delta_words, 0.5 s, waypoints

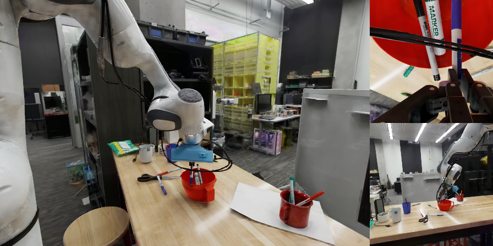R 26 312 700, 4 86 51, -99 -3 12, 11. Camera 432, 0 20 98, 100 1 0

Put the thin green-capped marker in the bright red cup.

R right 5 up 19 near 2 tipnear 4 cw 2 tipright 1 open 23
